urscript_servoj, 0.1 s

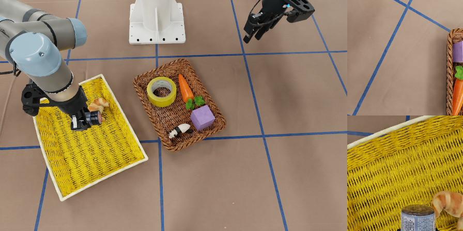R joints 49 -52 93 -98 121 136, 567 -234 156, 0 0 -100, -100 -9 0, 44. L joints -39 -88 -135 -101 -116 -94, 335 322 238, 10 -21 -97, 42 -87 24, 56. Camera 872 2 803, -42 5 -90, 7 100 3
servoj([0.8566, -0.9127, 1.6297, -1.7169, 2.1170, 2.3661]) # right
rq_move(128) # right
servoj([-0.6883, -1.5347, -2.3616, -1.7661, -2.0255, -1.6408]) # left
rq_move(94) # left

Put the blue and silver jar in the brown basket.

servoj([0.7111, -0.6967, 1.4260, -1.6692, 2.0288, 2.3397]) # right
rq_move(243) # right
